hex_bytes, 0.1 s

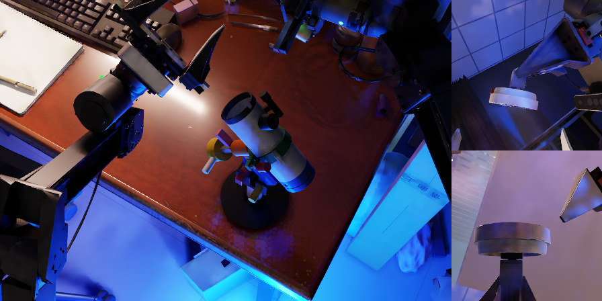R 24 412 483, -87 -2 50, -46 41 -79, 15. L -50 479 473, 72 -67 22, 68 59 -44, 73. Camera 879, -3 88 48, 100 3 0

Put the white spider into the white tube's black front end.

7FA8007FD800800800FFF7F37EC82F81F824873293
